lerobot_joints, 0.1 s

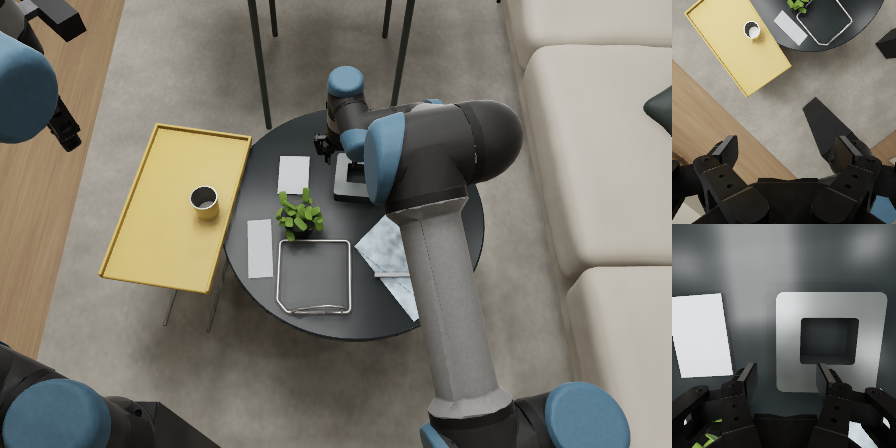R joints -166 -25 73 -138 -90 19, 694 -39 96, 1 0 -100, -9 -100 -1, 52. L joints -205 -114 98 -74 -89 19, 334 347 703, 0 2 -100, -69 -73 -1, 85. Camera -114 -2 1284, 47 -2 -88, 0 -100 2
{"right_j1.pos": -165.9, "right_j2.pos": -25.2, "right_j3.pos": 73.1, "right_j4.pos": -138.3, "right_j5.pos": -90.0, "right_j6.pos": 19.0, "right_grip.pos": 61, "left_j1.pos": -204.7, "left_j2.pos": -114.0, "left_j3.pos": 97.6, "left_j4.pos": -73.6, "left_j5.pos": -89.1, "left_j6.pos": 18.6, "left_grip.pos": 100}

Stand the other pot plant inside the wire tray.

{"right_j1.pos": -162.1, "right_j2.pos": -31.8, "right_j3.pos": 87.0, "right_j4.pos": -152.4, "right_j5.pos": -92.6, "right_j6.pos": 21.7, "right_grip.pos": 72, "left_j1.pos": -204.7, "left_j2.pos": -114.0, "left_j3.pos": 97.6, "left_j4.pos": -73.6, "left_j5.pos": -89.1, "left_j6.pos": 18.6, "left_grip.pos": 100}
